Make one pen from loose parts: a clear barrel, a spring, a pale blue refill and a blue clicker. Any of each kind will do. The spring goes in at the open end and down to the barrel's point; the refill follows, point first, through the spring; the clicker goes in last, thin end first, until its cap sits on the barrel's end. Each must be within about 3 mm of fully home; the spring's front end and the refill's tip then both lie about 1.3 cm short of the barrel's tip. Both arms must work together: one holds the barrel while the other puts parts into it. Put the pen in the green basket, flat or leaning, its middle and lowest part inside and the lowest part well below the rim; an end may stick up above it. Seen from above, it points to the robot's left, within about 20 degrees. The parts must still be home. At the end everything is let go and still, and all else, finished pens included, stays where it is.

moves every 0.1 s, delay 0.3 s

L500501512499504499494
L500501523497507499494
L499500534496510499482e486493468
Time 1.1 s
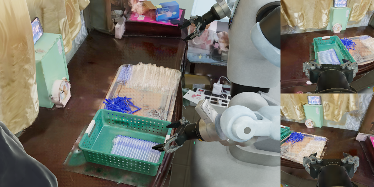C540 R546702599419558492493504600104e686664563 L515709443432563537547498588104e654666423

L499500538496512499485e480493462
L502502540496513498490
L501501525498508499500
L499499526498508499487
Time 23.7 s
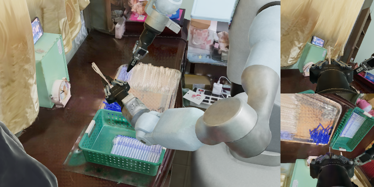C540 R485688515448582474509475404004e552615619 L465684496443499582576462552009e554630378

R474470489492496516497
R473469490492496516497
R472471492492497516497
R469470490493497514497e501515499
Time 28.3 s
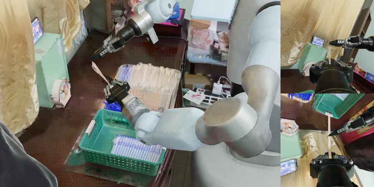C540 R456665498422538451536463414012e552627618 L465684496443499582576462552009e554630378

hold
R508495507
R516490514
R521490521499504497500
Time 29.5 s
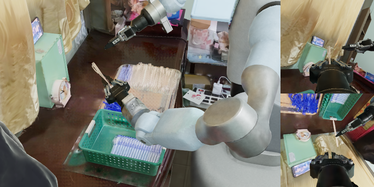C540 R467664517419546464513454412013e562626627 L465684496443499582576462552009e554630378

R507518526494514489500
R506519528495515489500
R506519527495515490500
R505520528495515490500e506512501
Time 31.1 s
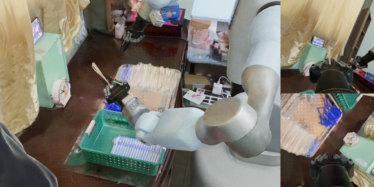C540 R481698563452588505418457463013e571638630 L465684496443499582576462552009e554630378

R504524527495516489500e499498500
R504525525495516489500e497497499
R502526526495516489500
R502527523495516489500
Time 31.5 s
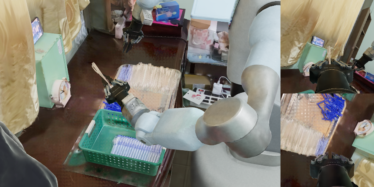C540 R484707573469595507406470485013e572639630 L465684496443499582576462552009e554630378

R502517512497510493500
R502516508497508494500
R501518507496509493500e493496497
R502520510497510493500e492494497
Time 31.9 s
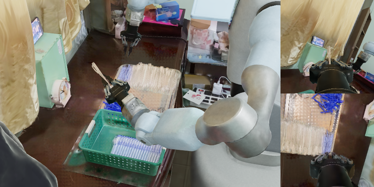C540 R486717583484599506402484508013e571640629 L465684496443499582576462552009e554630378

R499509509499506497500
R498507504498504497500
R499509502498505497500
R499509503498505497500e493494497
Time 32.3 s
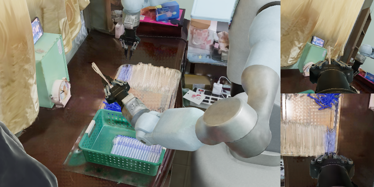C540 R487724586494600503402493520013e569639628 L465684496443499582576462552009e554630378

R501508501498504497500e493492498
R498505504500503498500
R498505501499503498500
R499506500499503498500
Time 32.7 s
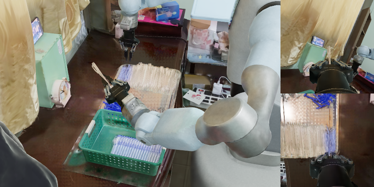C540 R488727587498600501404498526013e568639627 L465684496443499582576462552009e554630378

R499505501499503498500e494494498
R501505499499502498500e494491499
R498501501
R498498499
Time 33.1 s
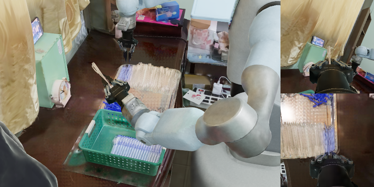C540 R487729588501600500405501530013e566638627 L465684496443499582576462552009e554630378

R498498498
R499499498
R499499498
R499499498
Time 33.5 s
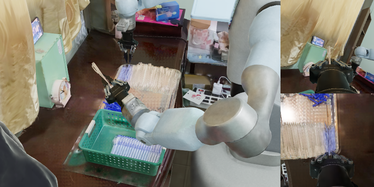C540 R488730588502600500405502532013e565636627 L465684496443499582576462552009e554630378

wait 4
R500504500500500500495
R500508500500499500495
R501510500
R502510500
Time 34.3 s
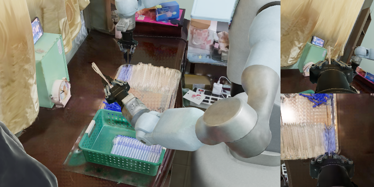C540 R487730588502600500405502532012e565636626 L465684496443499582576462552009e554630378

R502509500e498497500
R502506500e497494500
R500504502
R499505501
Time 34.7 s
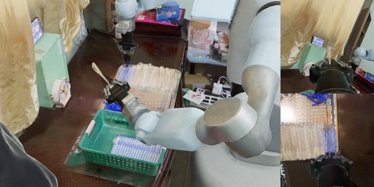C540 R487733588502600499405502531008e564637626 L465684496443499582576462552009e554630378

R500507500
R502506500
R502503500
R501502500
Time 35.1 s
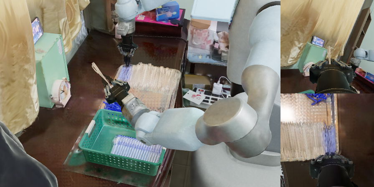C540 R487735588502600500405502531008e564636626 L465684496443499582576462552009e554630378

R501502500
R501501500
R501501500
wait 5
R501500500500500500492
R501500500500500500492
hold
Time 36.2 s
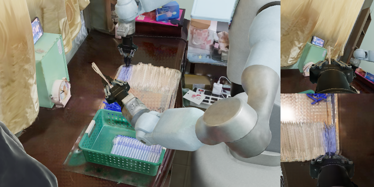C540 R487736588502600500405502531008e564637626 L465684496443499582576462552009e554630378

hold
hold
hold
R500497500
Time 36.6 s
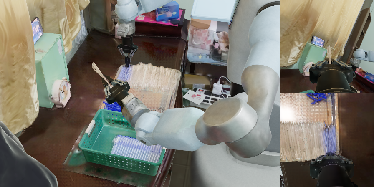C540 R487736588502600500405502531002e564637626 L465684496443499582576462552009e554630378

R500494500
R498491501
R495488502
R494483498
R494479494
R492474483e488480496
R490472473e480465492
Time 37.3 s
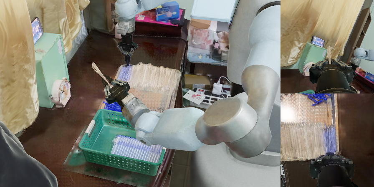C540 R487733588502600500405502531002e563634626 L465684496443499582576462552009e554630378

R491481482
R494490502503500501499e498498498
R499499508e507523503
Re508531504
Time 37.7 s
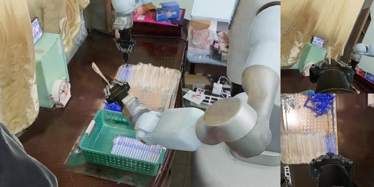C540 R485724579503600497405504531002e558625624 L465684496443499582576462552009e554630378

Re508531504
Re508530504
Re508530504
Re508531504
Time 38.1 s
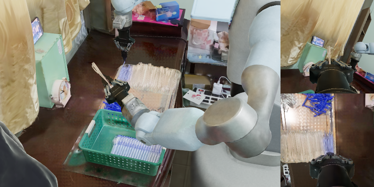C540 R484723580502600500405502531002e556618623 L465684496443499582576462552009e554630378

Re508531504
Re508531504
Re508531504
Re508531504
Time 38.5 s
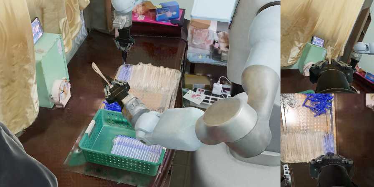C540 R484723580502600500405502531002e556616623 L465684496443499582576462552009e554630378

R499489496
R498478492
R493469491502494505499
R493468490504488508499
R497471487504485508499
R496472487504484509499
R496473486504484510499
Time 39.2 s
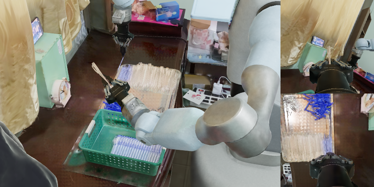C540 R482714577499600501404499526002e555608622 L465684496443499582576462552009e554630378

R496474485504484510499e507477501
R496475484504483509499e506477499
R495474484504483509499
R493476483504484510499
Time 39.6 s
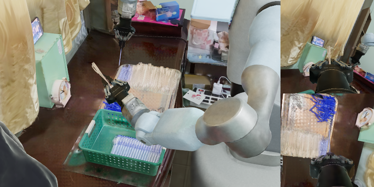C540 R480703572484599505401484504002e557600623 L465684496443499582576462552009e554630378

R493477483504485510499
R493478482504484509499
R492477481505484509499
R491478481505484509499
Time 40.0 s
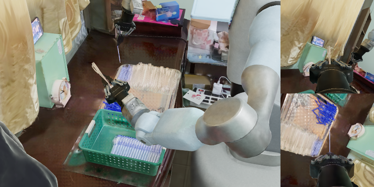C540 R476693566469595505407471480002e559593623 L465684496443499582576462552009e554630378

R491480478504484509499
R491481479504484510499
R491481479504484510499
R491482478504484509499
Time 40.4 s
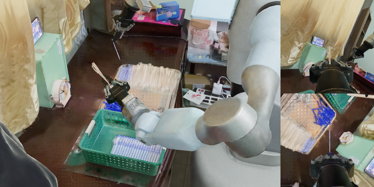C540 R472684559456590502419461457002e561588622 L465684496443499582576462552009e554630378

R490481478504484509499
R490481478505484509499
R490481479505484510499
R490482478504484510499e501502502
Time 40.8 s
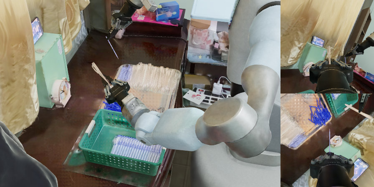C540 R467676550443582495437453438002e561585621 L465684496443499582576462552009e554630378

R491482479504485509499e501504503
R491482479503485509499
R490482479504485509499
R490482481504485509499
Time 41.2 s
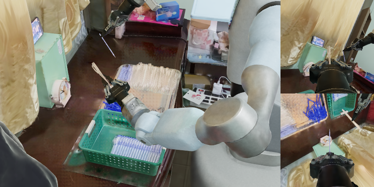C540 R461667541434574486461451422002e562583621 L465684496443499582576462552009e554630378

R489481480504485509499
R488482481504485509499
R488481480505485510499
R488481481505485510499e497504500
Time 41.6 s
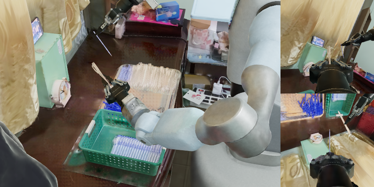C540 R457659532429565474486451414002e562583621 L465684496443499582576462552009e554630378

R488481480504485510499e496505500
R487482481503485509499
R488483481504485509499
R485480475503490507499
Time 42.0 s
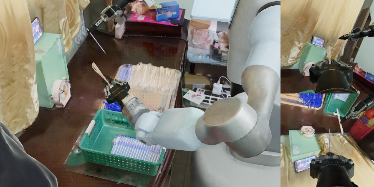C540 R452651523427557461514457411002e561582619 L465684496443499582576462552009e554630378

R483479469502494504499
R488487471501497502499
R492497483e487508491
R496505489e490511495
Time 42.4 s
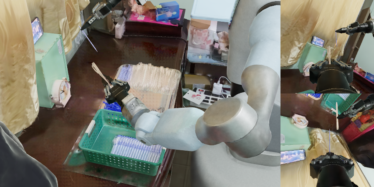C540 R446644513430551451534464413002e557582616 L465684496443499582576462552009e554630378

R498506490
R498504491
R498503494
R498503495
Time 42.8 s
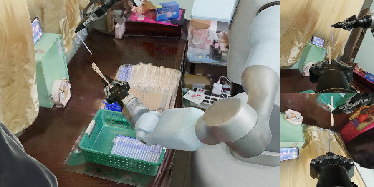C540 R444642505430551450536465414002e552583611 L465684496443499582576462552009e554630378

R498503495
R499503494
R499503495
R499503497
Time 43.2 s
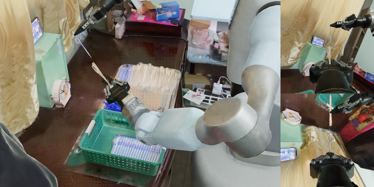C540 R443643502430550450536465414002e550583609 L465684496443499582576462552009e554630378

hold
hold
hold
R500501501
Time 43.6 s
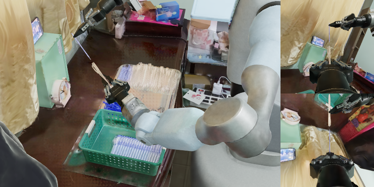C540 R443644500430550450536465414002e549583608 L465684496443499582576462552009e554630378

R501502501
R502503501
R503505500
R503505501
R502504501
R501504502
R502504502
R502504501
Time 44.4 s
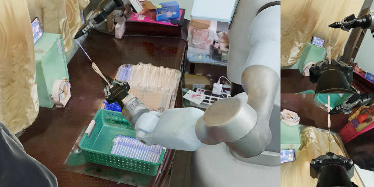C540 R444645500430550450536464414002e549584608 L465684496443499582576462552009e554630378

R502504501
R503505501
R504507501
R504507501
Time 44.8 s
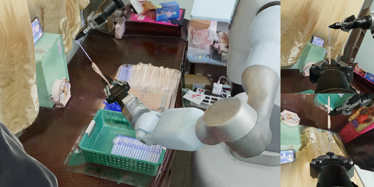C540 R444646500430550450536464414002e549584608 L465684496443499582576462552009e554630378

R503507502
R502505502
R501503502
hold
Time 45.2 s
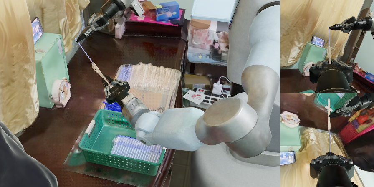C540 R445648499430550450536464414002e549585608 L465684496443499582576462552009e554630378

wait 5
R502503500
R503506499
R507512498
R508515498
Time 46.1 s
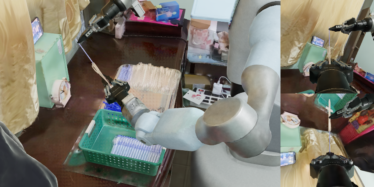C540 R446649500430550450536465414002e549586609 L465684496443499582576462552009e554630378

R510518497
R510517498
R510517498
R509515498e498512503
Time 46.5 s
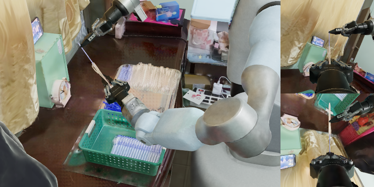C540 R448653499430550450536465414002e549587609 L465684496443499582576462552009e554630378

R507511498e499511503
R506508498
R504506498
R504506499
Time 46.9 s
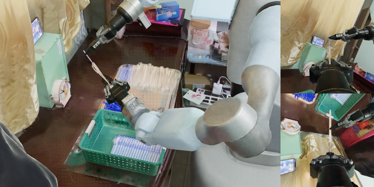C540 R452660499430551450536465414002e548591610 L465684496443499582576462552009e554630378

R504506499
R503504499
R502505499
R502505499
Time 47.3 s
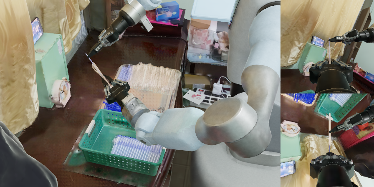C540 R453662498430550450536465414002e548592610 L465684496443499582576462552009e554630378

R503505499
R502502499500500501514
R501500499500500501513
R501501499500500500510
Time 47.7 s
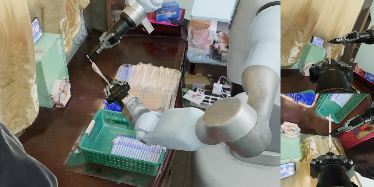C540 R454664498430550450536465414002e547593610 L465684496443499582576462552009e554630378

hold
hold
hold
hold
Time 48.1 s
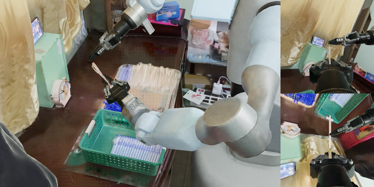C540 R454664498429550450536465414012e547594610 L465684496443499582576462552009e554630378

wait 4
R509495506
R517490512
R525495517503498498500
R530505518506496495500
R528508517507496495500
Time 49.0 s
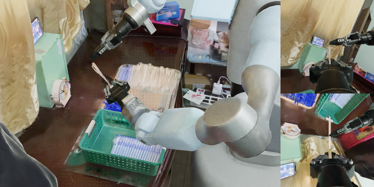C540 R457664500429550450536465414013e549593612 L465684496443499582576462552009e554630378

R523514514508495495500
R521523511510494493500e504500504
R518524509509495493500e501502502
R514525507508495494500
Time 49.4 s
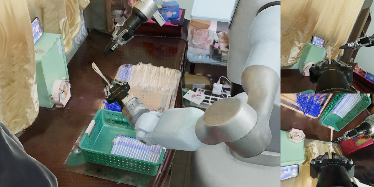C540 R467666506435559451539470413013e555589617 L465684496443499582576462552009e554630378

R514530507510495493500
R512528506510495494500
R511528505509495494500
R511530507510494493500e490506491
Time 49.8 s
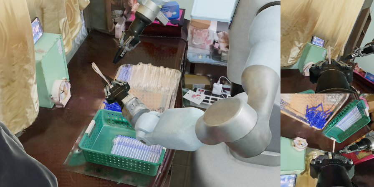C540 R475677510446571455543478412013e555589617 L465684496443499582576462552009e554630378

R511528505509495494500e489508491
R510529504509495494500
R512532504510494493500
R510530505509495493500
